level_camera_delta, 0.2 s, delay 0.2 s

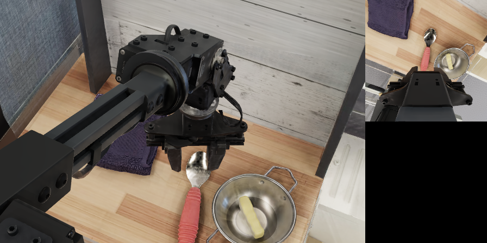R 13 484 308, -1 100 -4, 100 1 3, 31. Camera 600, 0 81 59, 100 0 0

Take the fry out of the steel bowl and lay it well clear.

R542525489502484500499
